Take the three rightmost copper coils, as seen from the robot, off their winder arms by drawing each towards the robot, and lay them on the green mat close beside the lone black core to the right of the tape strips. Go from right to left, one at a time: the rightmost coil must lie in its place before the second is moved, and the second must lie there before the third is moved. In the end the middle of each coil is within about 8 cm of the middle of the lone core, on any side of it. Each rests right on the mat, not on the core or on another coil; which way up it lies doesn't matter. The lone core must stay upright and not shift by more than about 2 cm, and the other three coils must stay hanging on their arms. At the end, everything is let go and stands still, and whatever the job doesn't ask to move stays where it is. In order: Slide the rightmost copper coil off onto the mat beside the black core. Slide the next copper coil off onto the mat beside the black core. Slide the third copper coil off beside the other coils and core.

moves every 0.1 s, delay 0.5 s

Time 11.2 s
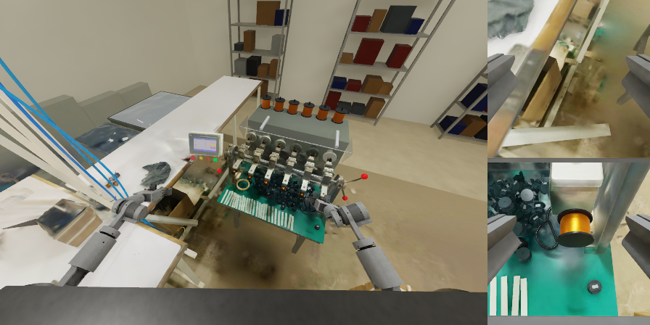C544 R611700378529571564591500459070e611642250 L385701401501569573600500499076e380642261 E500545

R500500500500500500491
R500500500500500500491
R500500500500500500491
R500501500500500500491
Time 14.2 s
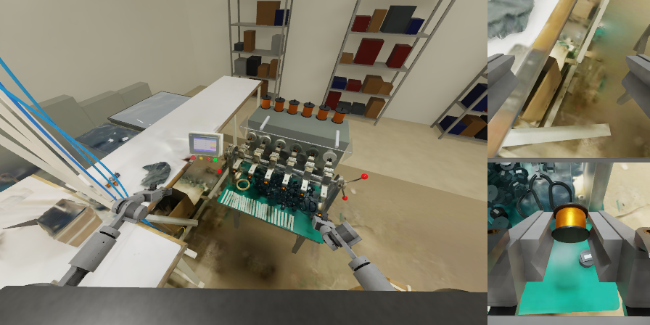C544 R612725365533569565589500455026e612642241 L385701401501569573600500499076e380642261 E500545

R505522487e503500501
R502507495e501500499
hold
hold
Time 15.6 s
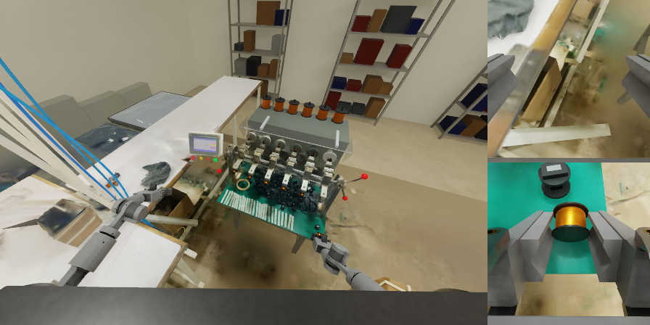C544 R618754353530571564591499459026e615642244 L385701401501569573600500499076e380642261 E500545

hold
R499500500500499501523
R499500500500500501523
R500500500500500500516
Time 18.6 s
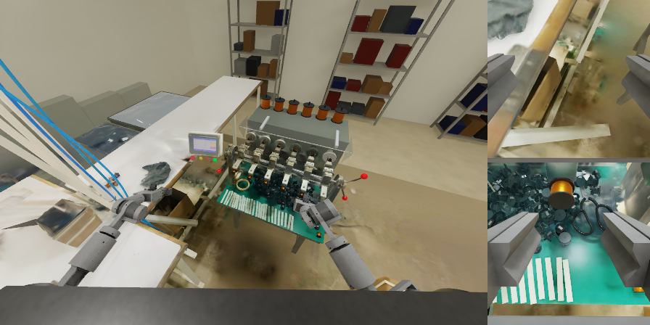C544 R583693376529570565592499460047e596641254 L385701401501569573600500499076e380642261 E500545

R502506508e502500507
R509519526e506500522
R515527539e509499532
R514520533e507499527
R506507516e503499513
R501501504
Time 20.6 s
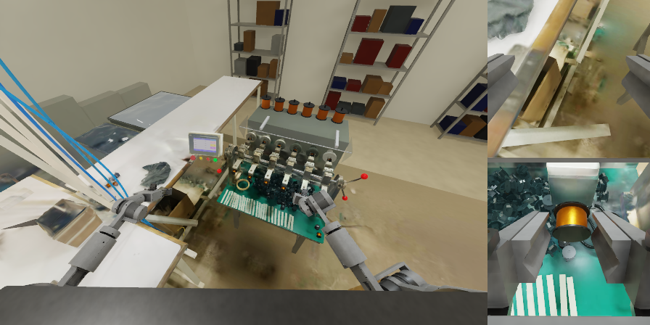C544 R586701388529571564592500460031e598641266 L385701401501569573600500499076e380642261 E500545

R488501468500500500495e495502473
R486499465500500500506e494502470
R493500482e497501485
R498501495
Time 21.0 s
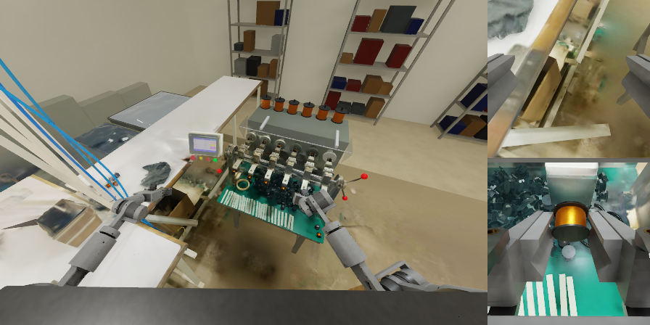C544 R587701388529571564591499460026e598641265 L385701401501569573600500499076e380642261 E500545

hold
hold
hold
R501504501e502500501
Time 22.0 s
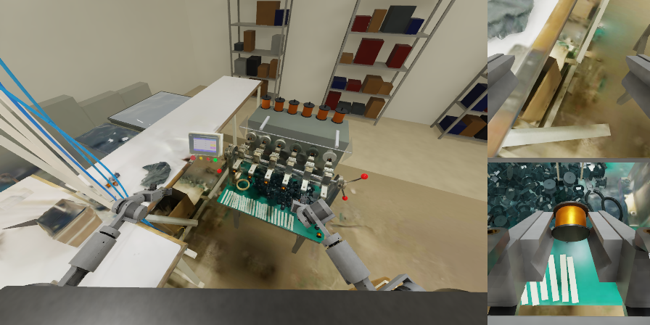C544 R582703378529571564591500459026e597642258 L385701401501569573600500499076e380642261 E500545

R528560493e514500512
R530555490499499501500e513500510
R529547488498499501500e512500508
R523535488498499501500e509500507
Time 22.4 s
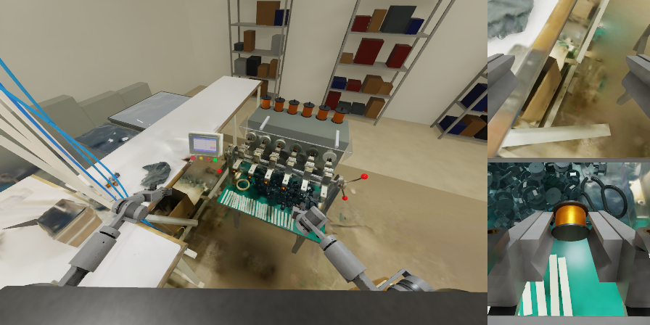C544 R589725380530569566591499459026e602642261 L385701401501569573600500499076e380642261 E500545

R515521492e505500504
R506507497e501500502
hold
hold
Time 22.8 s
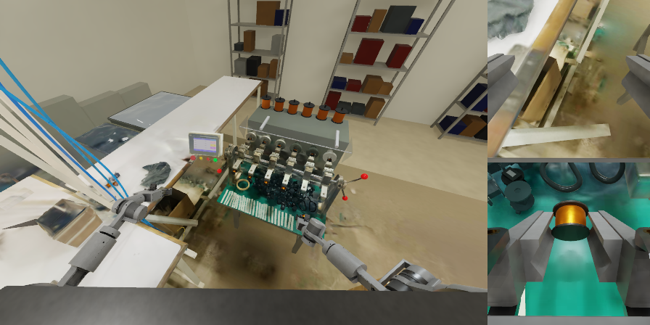C544 R600746376529570565591500459026e606642265 L385701401501569573600500499076e380642261 E500545

hold
hold
R500502500
R500504500
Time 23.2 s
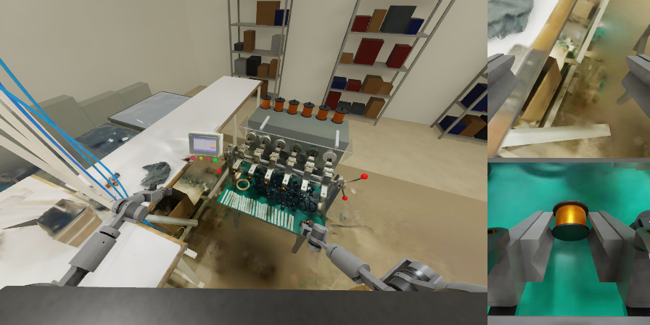C544 R605754373529571564591500460026e609642267 L385701401501569573600500499076e380642261 E500545

R500504501
R500504500
hold
hold
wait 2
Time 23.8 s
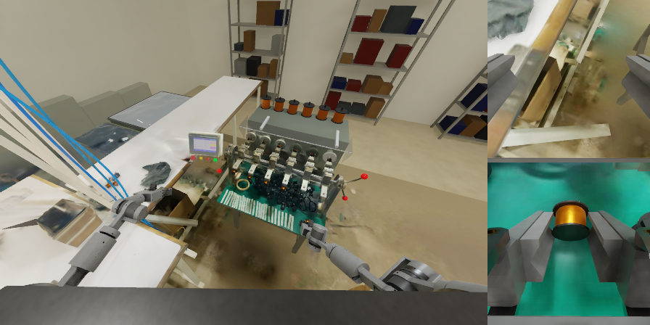C544 R606755374529571565592500460026e608642268 L385701401501569573600500499076e380642261 E500545

hold
R500500500499500500522
R500500500499500500522
R500500500500500500517
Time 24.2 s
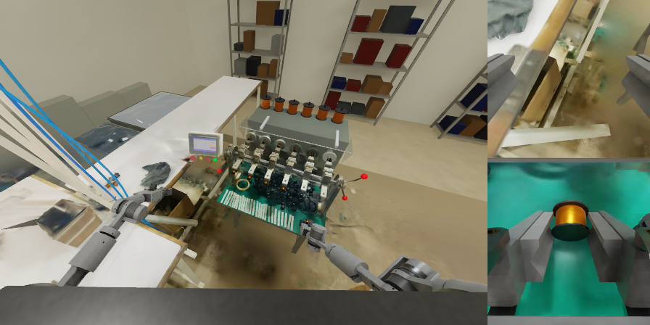C544 R605755374529570565592499460026e608642268 L385701401501569573600500499076e380642261 E500545

hold
R499495499
R499489498
R499487498
R499489495
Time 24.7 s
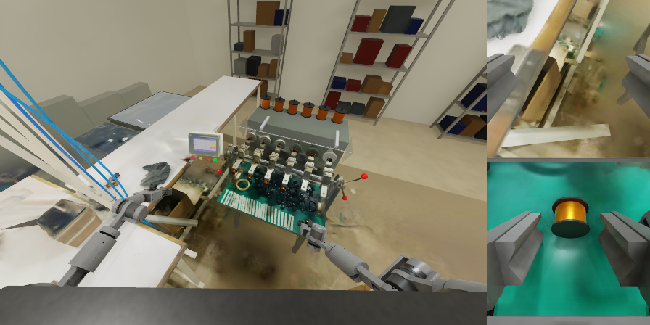C544 R605755374529571564592499460046e608642268 L385701401501569573600500499076e380642261 E500545

R499488496
R499488496
R500494497
hold
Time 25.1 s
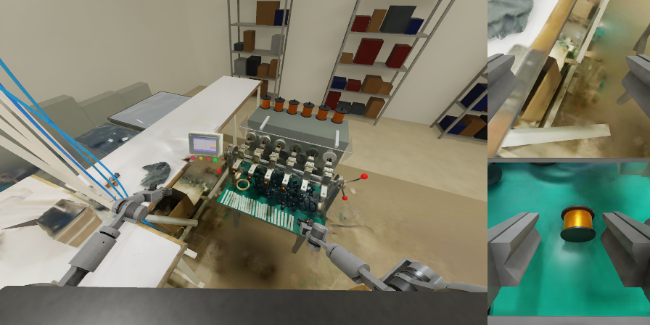C544 R604752374528571565592500461046e609642265 L385701401501569573600500499076e380642261 E500545

hold
hold
hold
R494494504e496500502
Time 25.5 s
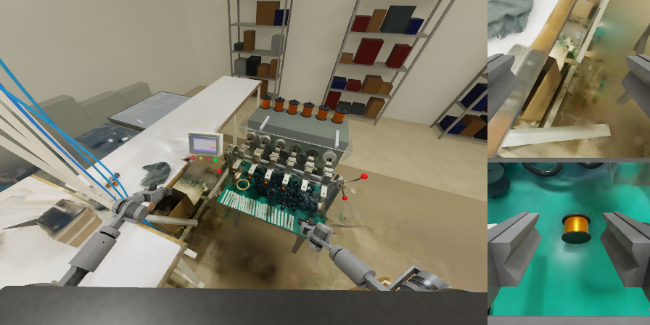C544 R603747373528571565592500461046e610643261 L385701401501569573600500499076e380642261 E500545

R476477514501500499500e486499506
R455456524502501499500e473498510
R437436529503500499500e462496513
R431424526e457493513
R432418519e455490514
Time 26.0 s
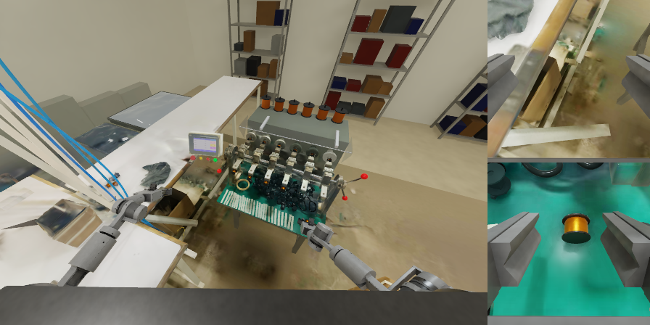C544 R603747372528571565592499461046e609643261 L385701401501569573600500499076e380642261 E500545

R436420509499501502500e456488513
R448430501498501502500e461488511
R461446497498500502500e470489507
R476468496e483493503
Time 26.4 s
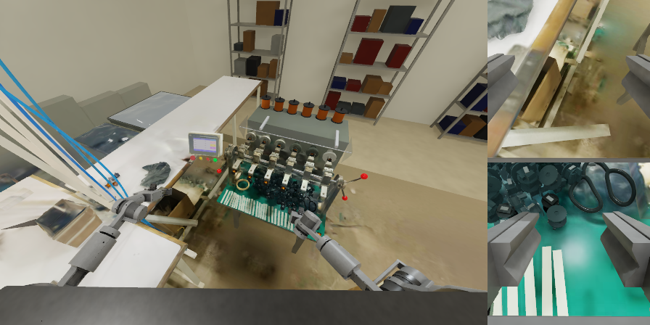C544 R581722383530569566592497460046e596641266 L385701401501569573600500499076e380642261 E500545

R490488498e494498501
R498498500
hold
hold
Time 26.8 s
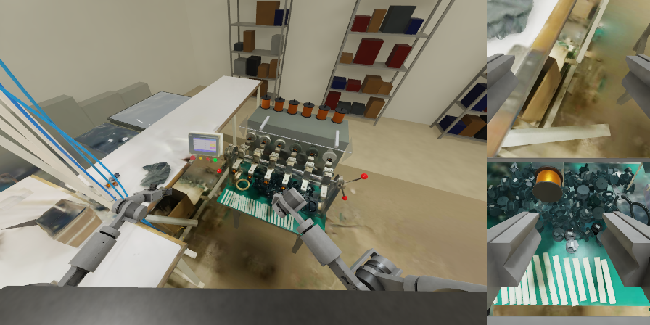C544 R557691386529570565592499460046e582637270 L385701401501569573600500499076e380642261 E500545

hold
R502508509e502499507
R509524530e506497523
R516534543e509494534
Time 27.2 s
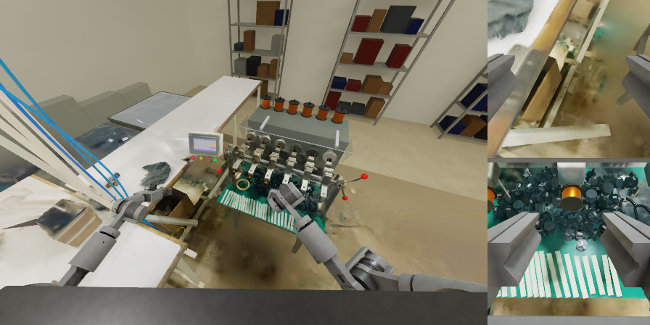C544 R555688385528571565592500460046e579635272 L385701401501569573600500499076e380642261 E500545

R514526535e508494529
R507510515e504498512
R503503503
hold
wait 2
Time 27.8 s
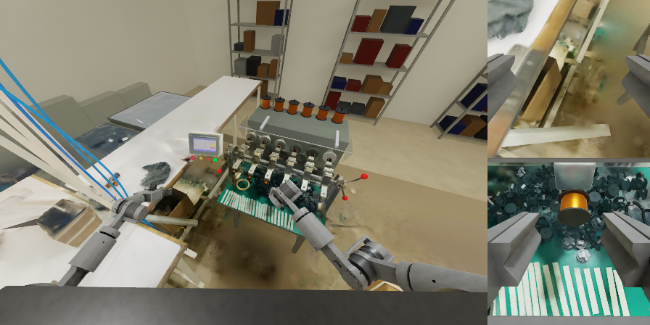C544 R560699396529571564592499460046e581634280 L385701401501569573600500499076e380642261 E500545

R500499500500500500495
R500499501500500500495
R500499501500500500491
R500499500500500500491e505501503
R500499500500500500491e505501503
R501500501500500500491
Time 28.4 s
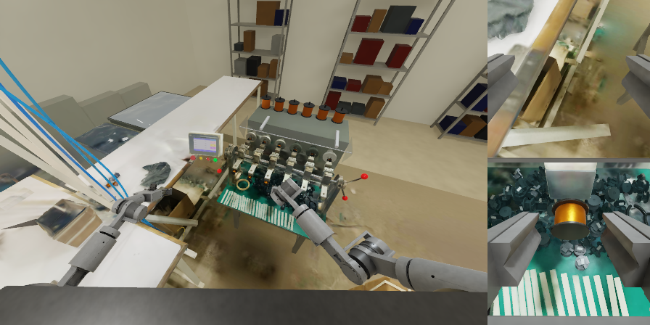C544 R562701399529571564592499460046e582633283 L385701401501569573600500499076e380642261 E500545

R500500500500500500491
R500500500500500500491
R500500500500500500491
R500500500500500500495
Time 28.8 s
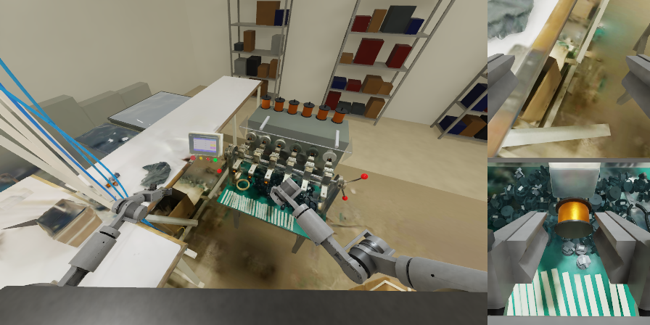C544 R561701399529571564592499460032e582634283 L385701401501569573600500499076e380642261 E500545

R495501489500500500495e499503492
R487501468500500500495e496507475
R486499465500500501506e495507472
R493501480e497503485
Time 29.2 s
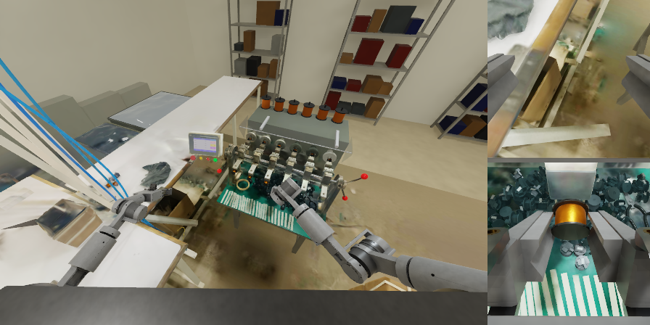C544 R562701399529571564592499460026e583634283 L385701401501569573600500499076e380642261 E500545

R499502495
hold
hold
hold
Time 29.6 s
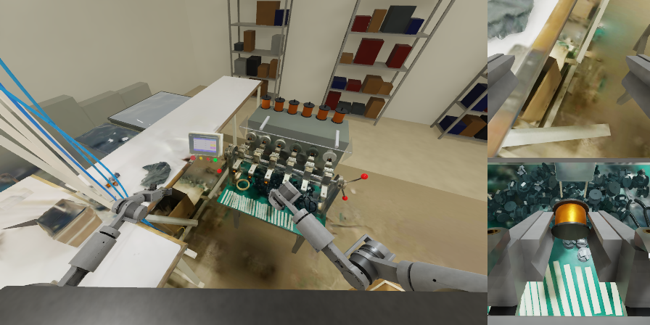C544 R558700392528571565592500460025e582635279 L385701401501569573600500499076e380642261 E500545

R506507500501500499500e503502499
R522527497502501499500e514506494
R541552490502502498500e527511487
R559572479e538514481
R567580468501499499500e545514475
R573582457e548511473
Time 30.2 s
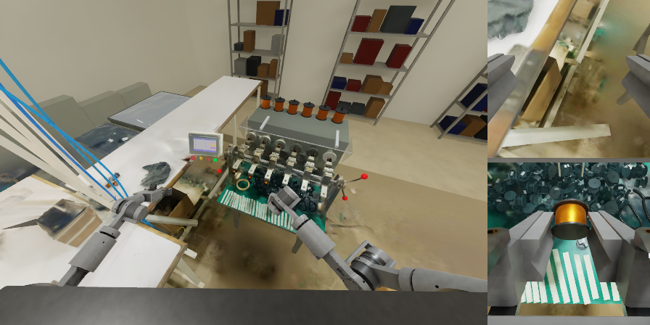C544 R557701389528571565592500460025e582636274 L385701401501569573600500499076e380642261 E500545

R569575451497498499500e543507475
R555558455496498500500e534504479
R535534471e521502487
R515514487e508500494
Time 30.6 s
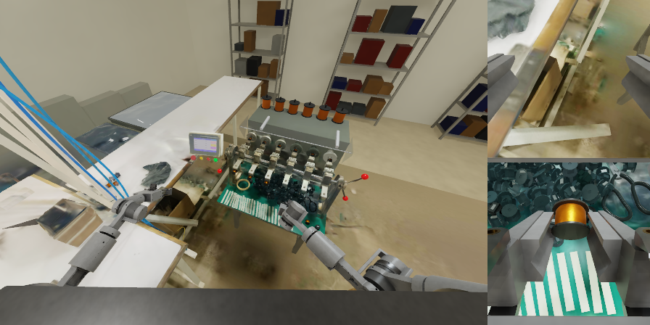C544 R579728381530568567591501458025e596640267 L385701401501569573600500499076e380642261 E500545

R502502498
hold
hold
hold
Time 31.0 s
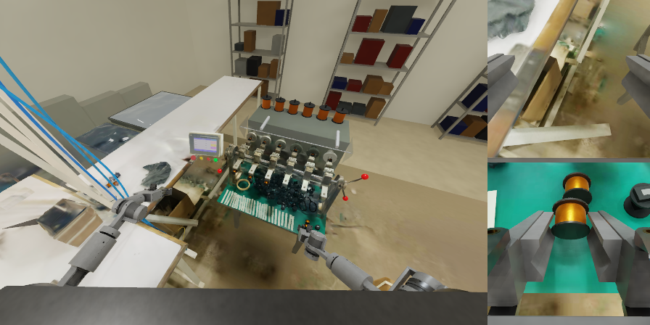C544 R603754362530571564591499459025e610643259 L385701401501569573600500498076e380642261 E500545

R500502500
R500504500
R500504501
R500504501
R499503501
hold
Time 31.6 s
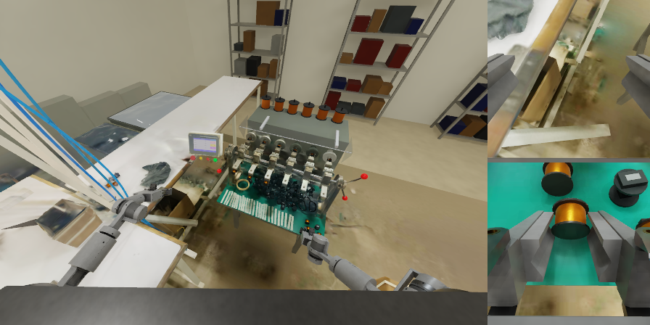C544 R603754362529570565591499460025e611643258 L385701401501569573600500499076e380642261 E500545

hold
hold
hold
R499500500499500501523
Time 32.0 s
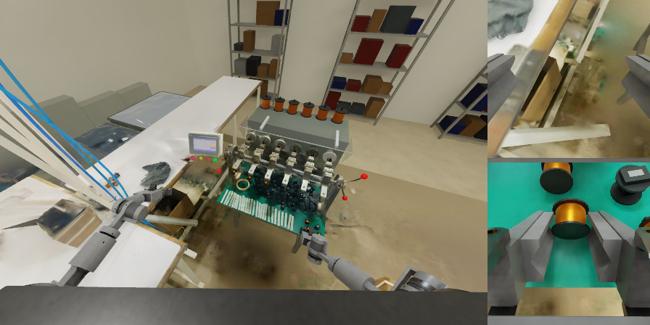C544 R603755362530570565591499459025e610643259 L385701401501569573600500499076e380642261 E500545

R499500500499500501523
R499500500500500500517
hold
R499494499
R499489498
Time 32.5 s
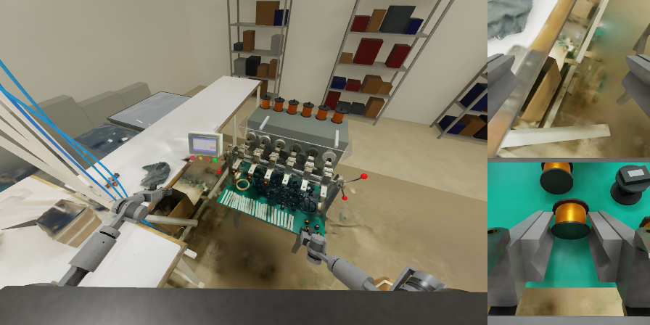C544 R604755362530571564591499460030e610643259 L385701401501569573600500499076e380642261 E500545

R499488497
R500488496
R499488496
R499488496
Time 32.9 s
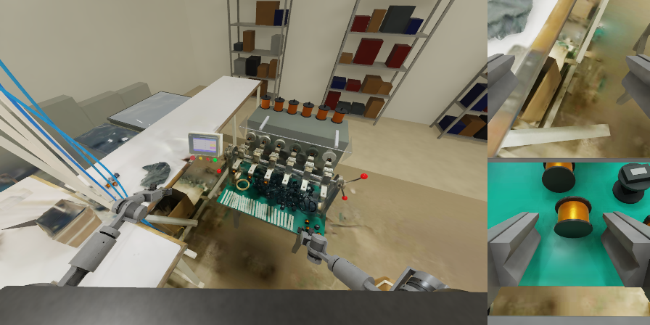C544 R602754363529571565592499460047e610643258 L385701401501569573600500499076e380642261 E500545

R500493498
hold
hold
hold
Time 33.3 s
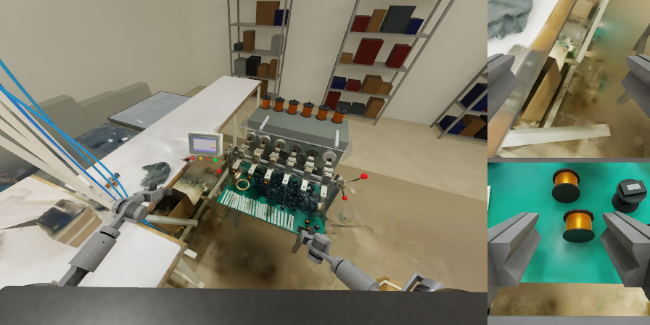C544 R601749361528571565592499460047e612643255 L385701401501569573600500499076e380642261 E500545

R499497495e502500494
R496489484e505499481
R494479471e508498467
R495471462e511495457
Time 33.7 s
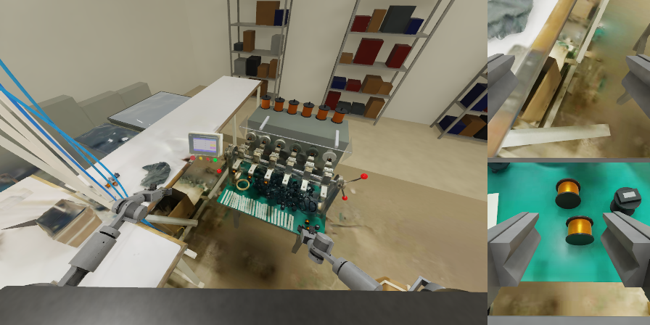C544 R601747361528571565592500460047e613643251 L385701401501569573600500499076e380642261 E500545

R495468459e511493456
R497471464e509492462
R499482476e506494475
R500494491e502498490
R500499498
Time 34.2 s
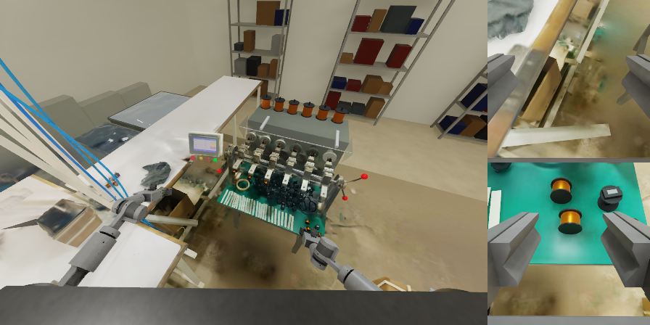C544 R600738351529570565592499460047e616642242 L385701401501569573600500499076e380642261 E500545

hold
hold
hold
hold
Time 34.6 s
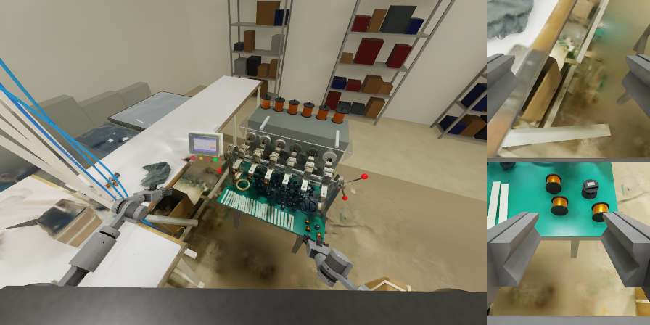C544 R599730340529571564591499459047e618640230 L385701401501569573600500499076e380642261 E500545

hold
hold
hold
hold
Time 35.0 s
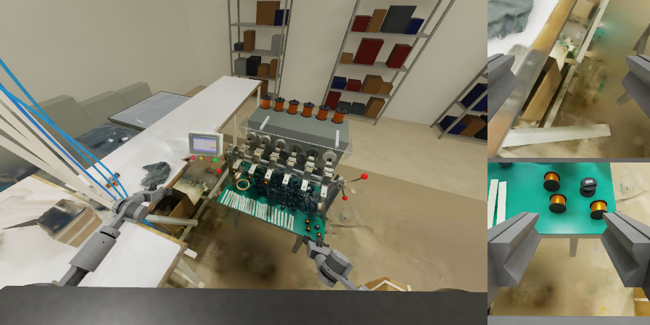C544 R599730340529571564591499459047e618640230 L385701401501569573600500499076e380642261 E500545

hold
hold
hold
hold
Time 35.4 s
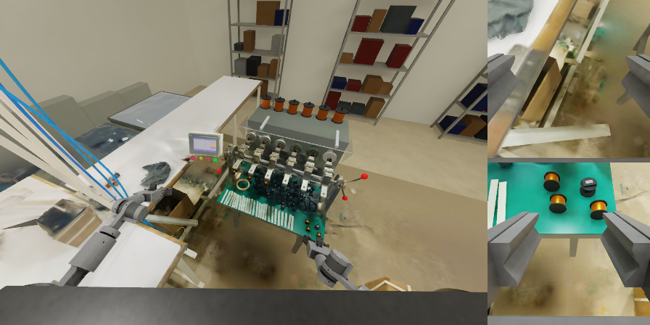C544 R599730340529571564591499459047e618640230 L385701401501569573600500499076e380642261 E500545

hold
hold
hold
hold
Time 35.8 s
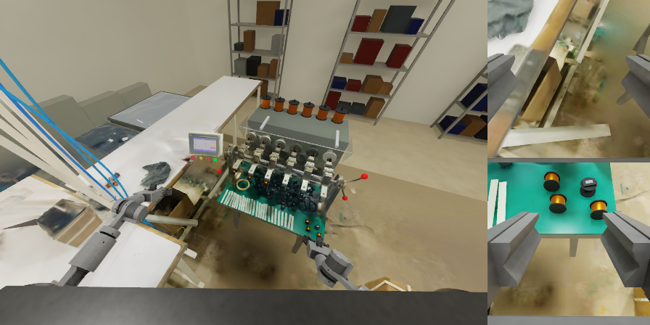C544 R599730340529571564591499459047e618640230 L385701401501569573600500499076e380642261 E500545

done
